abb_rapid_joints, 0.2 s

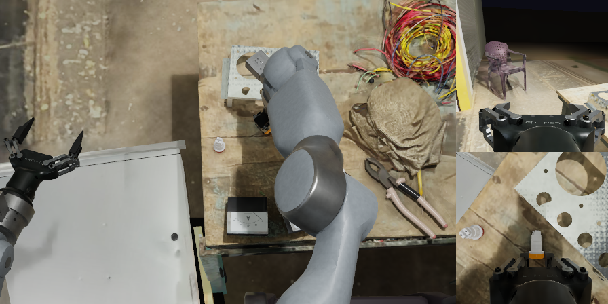R joints 17 82 -119 32 93 -38 -40, 653 -202 21, 6 7 -100, 72 -70 -1, 26. L joints 85 -77 -34 -117 -12 26 6, 539 210 210, 95 -17 -26, -18 -98 1, 102. Camera 142 -161 1227, 34 3 -94, 10 -100 0
T_ROB_R: MoveAbsJ [16.7,82.2,-118.5,32.0,92.8,-38.4,-39.6], vmax, fine, tool0;
T_ROB_R: g_MoveTo 25.9;
T_ROB_L: MoveAbsJ [84.8,-77.4,-33.5,-117.1,-12.1,26.3,5.7], vmax, fine, tool0;
T_ROB_L: g_MoveTo 101.8;

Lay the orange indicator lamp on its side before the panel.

T_ROB_R: MoveAbsJ [20.0,81.0,-118.3,35.8,93.3,-39.4,-38.7], vmax, fine, tool0;
T_ROB_R: g_MoveTo 0.0;
